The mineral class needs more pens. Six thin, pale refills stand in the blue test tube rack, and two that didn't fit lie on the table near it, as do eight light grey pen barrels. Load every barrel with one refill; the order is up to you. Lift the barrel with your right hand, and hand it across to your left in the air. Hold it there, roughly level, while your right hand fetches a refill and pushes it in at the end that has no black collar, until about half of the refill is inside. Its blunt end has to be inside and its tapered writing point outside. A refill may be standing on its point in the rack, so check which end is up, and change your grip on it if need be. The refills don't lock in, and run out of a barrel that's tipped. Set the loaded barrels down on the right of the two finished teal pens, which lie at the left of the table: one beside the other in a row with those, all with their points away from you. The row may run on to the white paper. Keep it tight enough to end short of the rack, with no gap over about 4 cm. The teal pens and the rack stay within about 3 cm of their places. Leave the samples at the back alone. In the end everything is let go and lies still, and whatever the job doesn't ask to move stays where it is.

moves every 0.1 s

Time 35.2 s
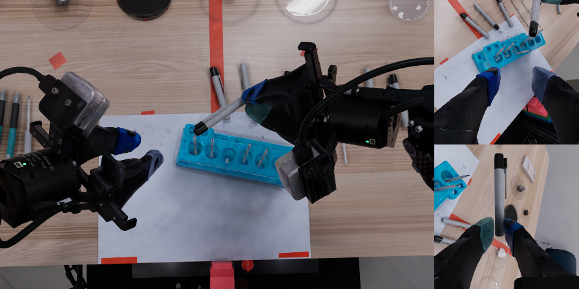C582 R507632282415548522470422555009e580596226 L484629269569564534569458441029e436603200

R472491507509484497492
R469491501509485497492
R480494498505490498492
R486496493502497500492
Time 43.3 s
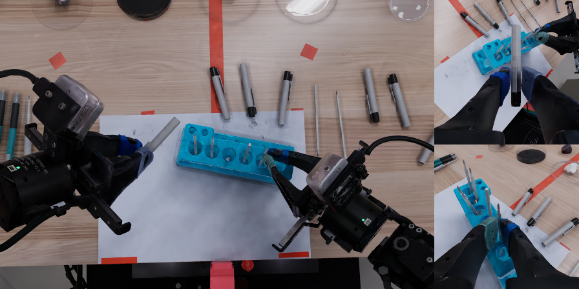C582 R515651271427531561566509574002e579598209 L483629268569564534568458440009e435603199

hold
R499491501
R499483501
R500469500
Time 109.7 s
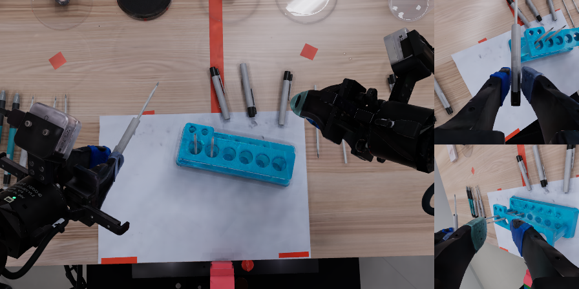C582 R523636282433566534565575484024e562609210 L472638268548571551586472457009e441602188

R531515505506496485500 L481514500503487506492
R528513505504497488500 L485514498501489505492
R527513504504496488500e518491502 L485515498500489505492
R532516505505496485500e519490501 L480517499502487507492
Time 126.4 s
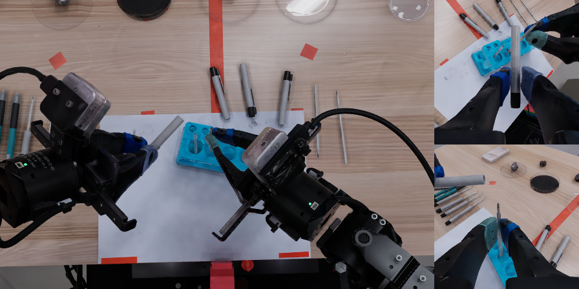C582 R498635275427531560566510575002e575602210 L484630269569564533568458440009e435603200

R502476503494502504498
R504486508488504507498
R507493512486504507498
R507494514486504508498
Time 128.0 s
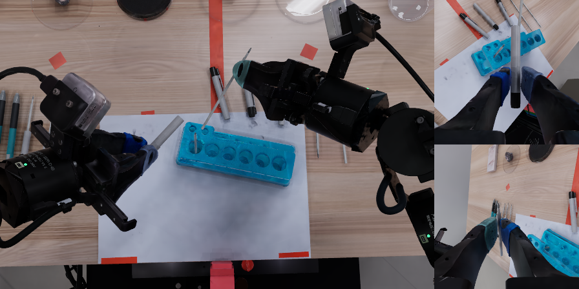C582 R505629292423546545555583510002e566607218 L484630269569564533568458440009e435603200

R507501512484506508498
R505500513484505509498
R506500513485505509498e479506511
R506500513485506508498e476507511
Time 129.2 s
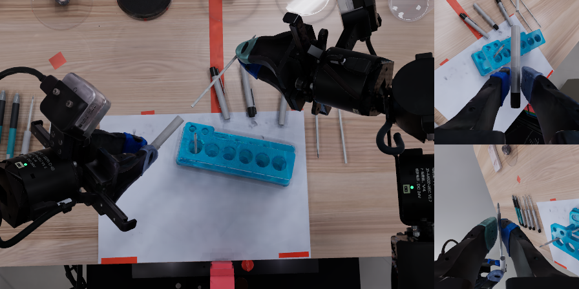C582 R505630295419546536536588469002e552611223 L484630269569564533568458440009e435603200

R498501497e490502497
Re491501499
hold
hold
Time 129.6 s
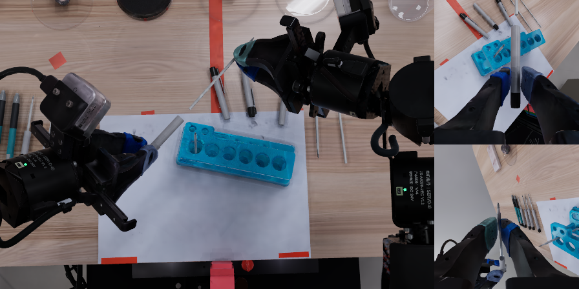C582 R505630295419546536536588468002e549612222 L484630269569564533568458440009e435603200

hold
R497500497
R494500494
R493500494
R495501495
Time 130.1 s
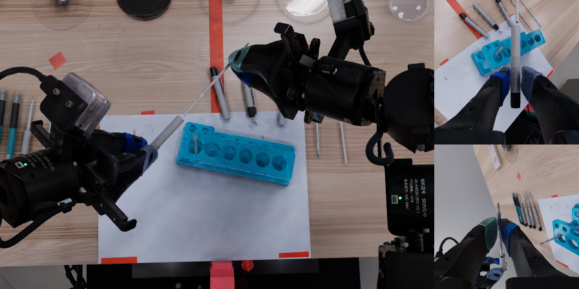C582 R503630293419546537536588469002e549612220 L484630269569564533568458440009e435603200

R495501496
R495501495
R494500494
R495500495
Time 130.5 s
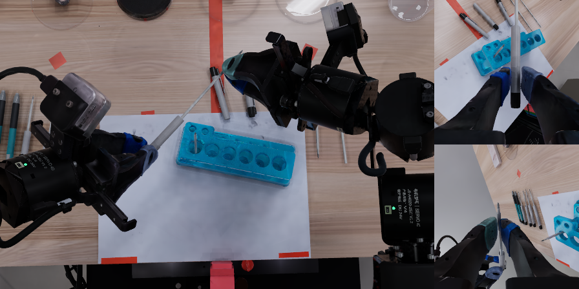C582 R501630291419546537536588469002e548612218 L484630269569564533568458440009e435603200

R498500498
hold
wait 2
R495500495
R491500491
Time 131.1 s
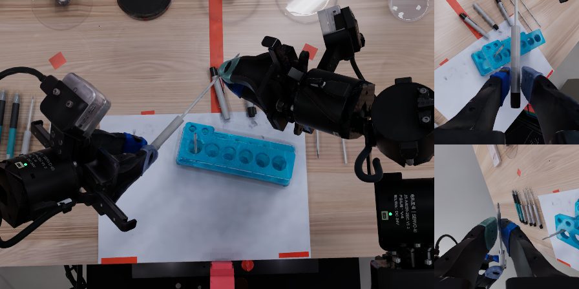C582 R501630290419546537536588469002e547612217 L484630269569564533568458440009e435603200

R485500485
R483500483
R485500484
R488500487
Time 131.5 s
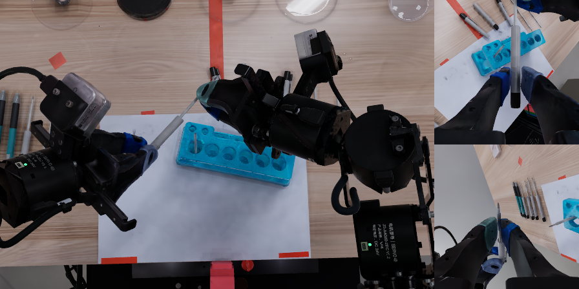C582 R494630284419546537536588469002e545612211 L484630269569564533568458440009e435603200

R494500493500500500518
R498500498500500501518
R508497499500500500512
R516493498e514499498
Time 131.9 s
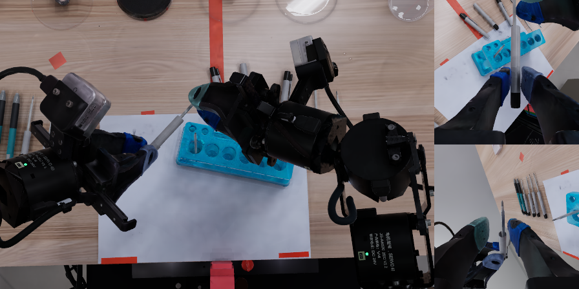C582 R494629282419545536535588469019e545612210 L484630269569564533568458440009e435603199

R527496500501499494505e521499504 L498502500500497502492
R532500503501496489505 L494506500501495503492
R522508509502494485500 L490510499502491504492
R511515515503493483500 L485514499502487507492
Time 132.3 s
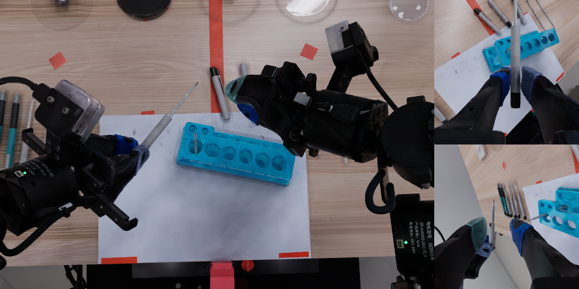C582 R504630284425557533551582473023e553611215 L480634269561568541576464447009e437603196

R503520513502492483500 L483516498503486508492
R505521514502492482500 L482517499504485508492
R505521514502492482500 L482518498503484508492
R505520514502492482500 L482518498502484507492
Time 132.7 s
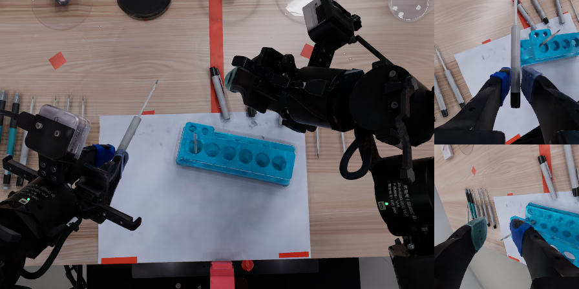C582 R505639289438574527572567483023e555610224 L472641269541572556590477464009e442602187

R505520514502492482500 L482518498503484507492
R506520514502492482500e494496522 L481519498503484508492
R506520514502492482500e492495521 L482526497502484508492
R502519513502492483500 L483530497502484508492
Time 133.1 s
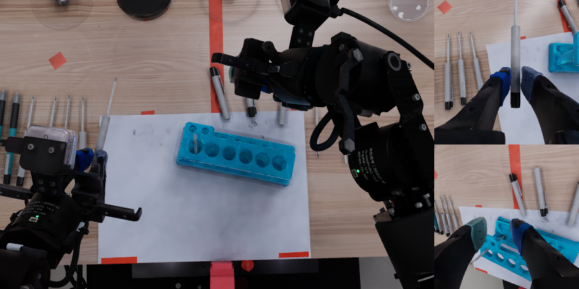C582 R508648294457587524589546493023e554608233 L464649270516572568599491486009e449602182

R503518512502492483500 L487535496501487507492
R503516511502493486500 L491536496501490505492
R502512510502495489500 L494530497500492504492
R503514509502495487500 L496522500500494503492
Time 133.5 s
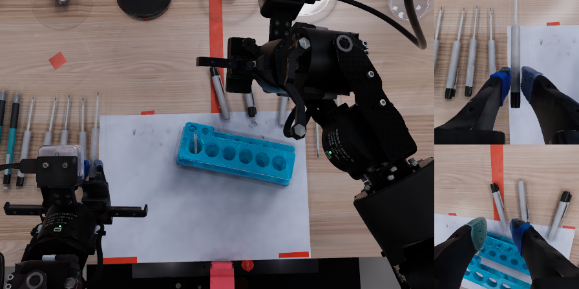C582 R509654297471593523595530502023e551606238 L460661268502572569600498499009e454604182

R503515509502494486500 L497516502501496502492
R502512507501495489500 L498512501501497502492
R502510506501496491500 L499506501
R502509506501497492500
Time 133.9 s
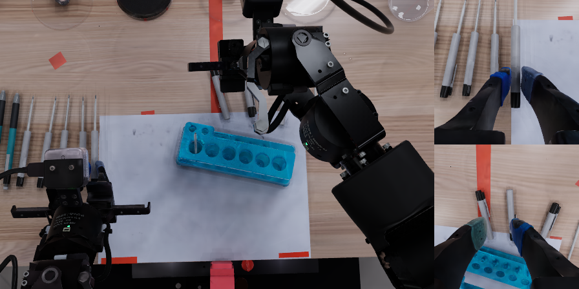C582 R510660300486596523599513509023e547605242 L459666268497571570600501504009e456605184

R501507505501497493500 L500499502
R502506506502497494500 Le493499502
R502505505501497495500 Le492499502
R502505504501498495500
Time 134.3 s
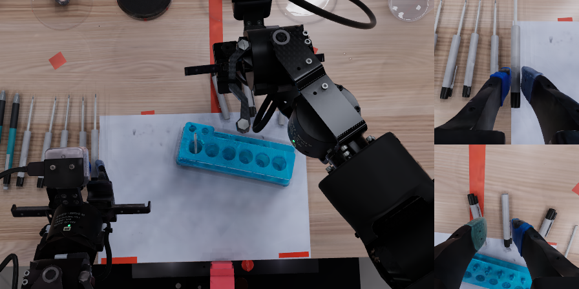C582 R510663301492597524599506513023e545604244 L459665269497571570600501504009e455605184

R501505505501498495500
R501504504501498496500
R501501504501499497500
R501499503
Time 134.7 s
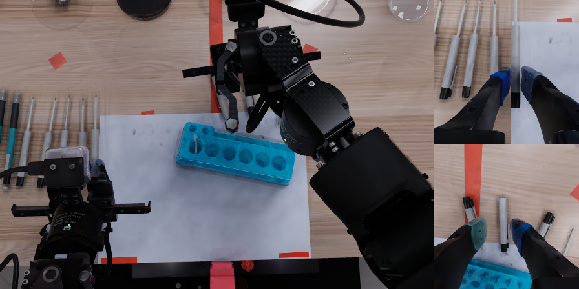C582 R510664302496597524599500515023e543603245 L459665269497571570600501504009e455605184

R500498503
R501498503
R501498503
R501499502
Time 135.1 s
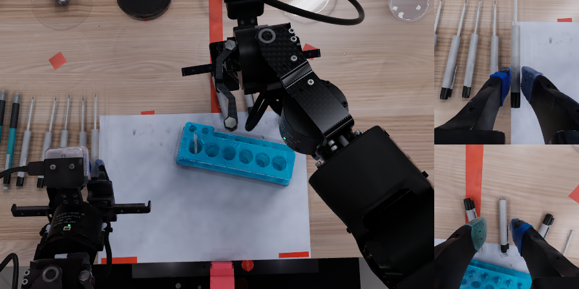C582 R510664302496597525599500515023e543603246 L459665269497571570600501504009e455605184

hold
hold
R501509500500499500500 L500507500
R501518500 L500514500
R501523498499499500500 L500519498
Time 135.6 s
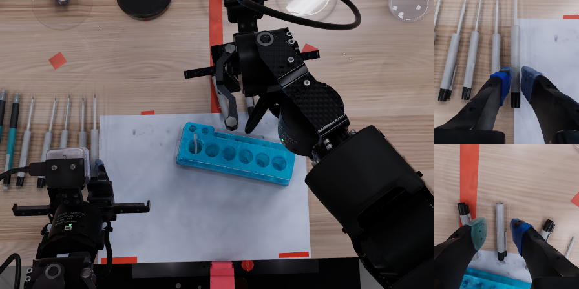C582 R511668303497597526599499517023e541603246 L458669269496570571600502504009e455605185

R500524498 L502519499
R500516499499500501495 L502514499
R500508498499500501495 L502508499
R500503499500500500478 L502503499500500499514
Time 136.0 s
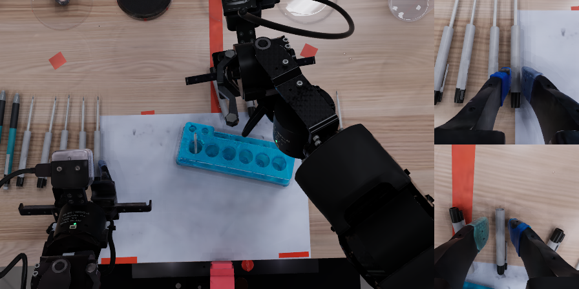C582 R510673303496596526598499517014e539602246 L458672269496570571600502504010e455607187

R500502498499500500481 L502502498
R501502498499500500492e504498503 L502502498
R501502498499500500492e504498503 L502502498499500499492
R503493499500500499492 L502494498499500499491
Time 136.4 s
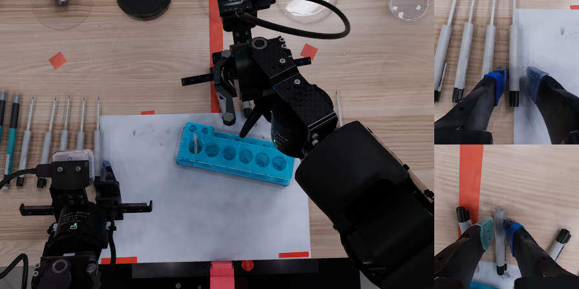C582 R510673302496597525598500518009e540602247 L459673269497571571600501504016e455606187

R504485499 L501485499499500500495
R498474498501504507492 L502468501500501499516e488492490
R495468497503507512492 L502457502500503499517e485489488
R495466496504510515492 L512458505500510496510
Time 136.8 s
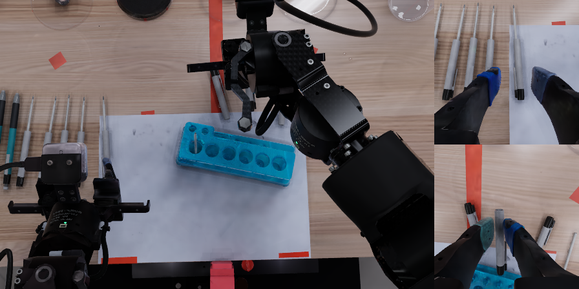C582 R511662303489595529599508509009e547604244 L461661269502572569600498500029e451604184

R492465494504510516492 L519464507499514492500
R492468494504510516492 L518470509498515492500
R492471494504510516492 L518472510498516492500
R493476494504510516492 L518472512499516492500
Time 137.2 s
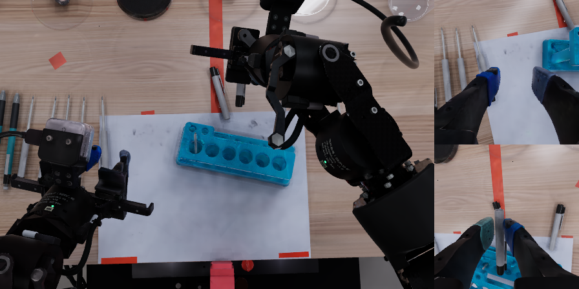C582 R508649302475589538595530494009e552607237 L469650271527574562596483478029e445603187

R493479494504510516492e494511475 L518472512499515492500
R494483494504510516492e488512473 L519473512499515492500
R490486493503510517492 L518473512499516493500
R489487494504509517492 L518473512499516493500
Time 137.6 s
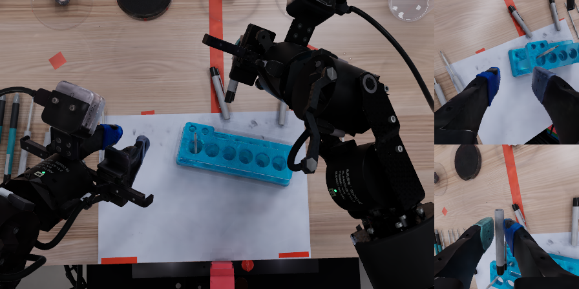C582 R508642301464579549585550482009e549610227 L478640275549571550586470458029e440605196

R490487495504510517492 L518473512499516492500
R491487494504510517492 L517477510499515493500
R490486494504509517492 L515480509499513494500
R491486495504510516492 L512485507499510495500
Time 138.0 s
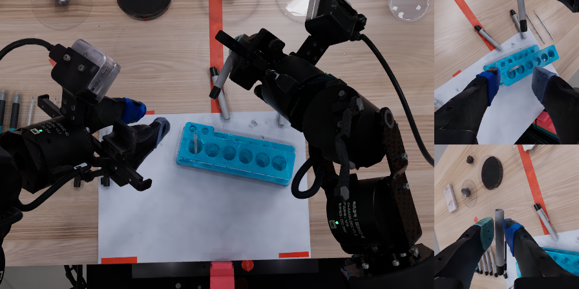C582 R506638301457569559571566474009e545612219 L485632278565566538573460444029e438606207

R491486496504510516492 L507489506499507497500
R490486495504509517492 L502496503499503499500
R491486496505510517492
R485487489504510516492
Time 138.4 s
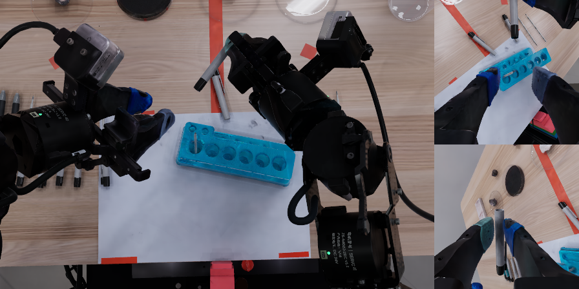C582 R504632300455553572548582469009e538612209 L487629280569564534568458441029e438606211

R479488482503508515492e493496473
R476491479502504510492e504497478
R478496480501499503492
R481498483500498502492
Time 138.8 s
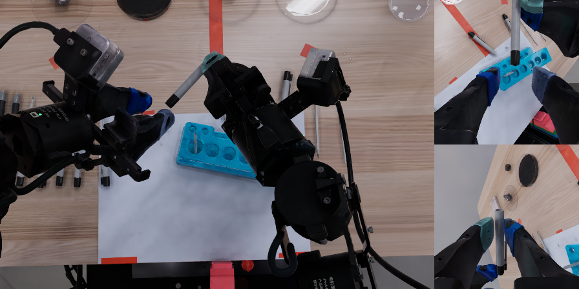C582 R498629294455547576537587469009e536610202 L487629279569564534568458440029e438606211

R484498486
R486497488500499503492e511500496
R487497491500499503492e515502500
R489500491
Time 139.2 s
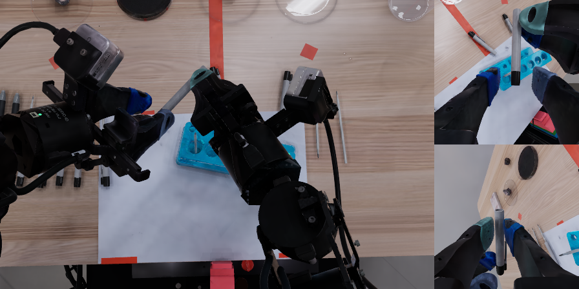C582 R495630289455546576537587468009e539610199 L487629279569564534568458440029e438606211

R489497492
R490497492
R490499491e510501501
R490499492e512502503
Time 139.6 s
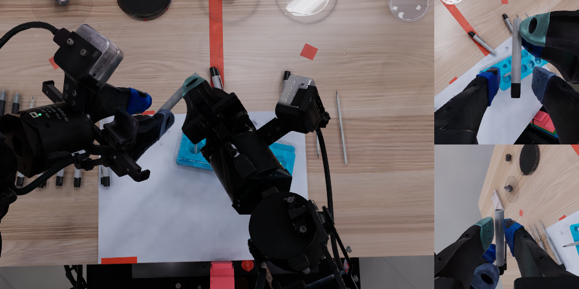C582 R493630287455546576536588468009e540610199 L487629279569564534568458440029e438606211

R492499495
R494497498
R495498498
R495498498
R495498498
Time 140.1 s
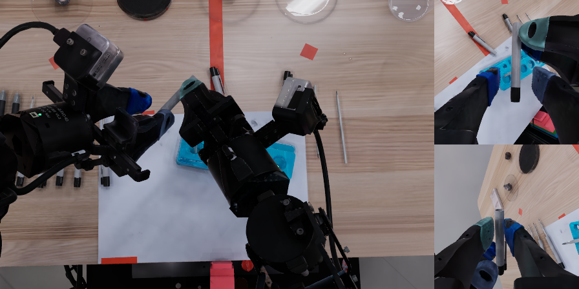C582 R492630287455546576537588468009e542610199 L487629279569564534568458440029e438606211

R495498498
R497498499
R498499499
hold
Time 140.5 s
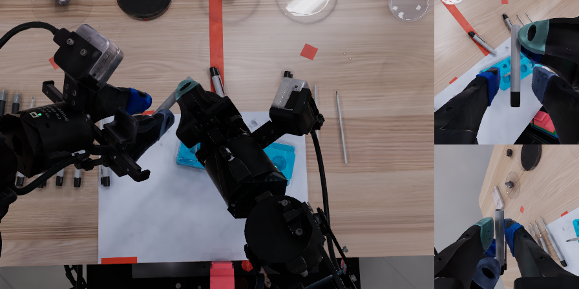C582 R491629286454546576536588469009e542610199 L487629279569564534568458440029e438606211

hold
hold
hold
L500500500500500500488
L501501499500500500488
